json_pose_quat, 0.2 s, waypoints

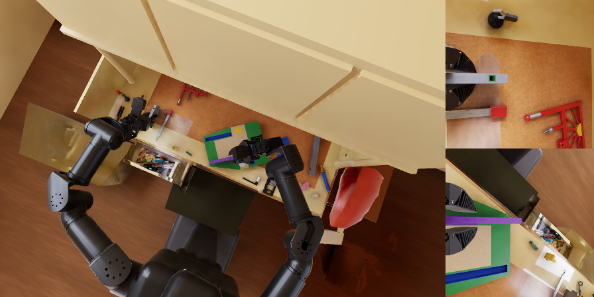R 502 30 136, -34 46 -82, 81 59 0, 21. L 550 480 35, 50 -1 -86, -4 -100 -1, 12. Camera 413 46 1126, 11 4 -99, 38 -93 0
{"right": {"position": [0.502, 0.030, 0.136], "rotation": [0.268, -0.433, -0.850, -0.135], "gripper": 0.021}, "left": {"position": [0.550, 0.480, 0.035], "rotation": [0.002, 0.965, -0.019, 0.260], "gripper": 0.012}}

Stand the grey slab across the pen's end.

{"right": {"gripper": 0.022}, "left": {"position": [0.551, 0.480, 0.040], "gripper": 0.000}}
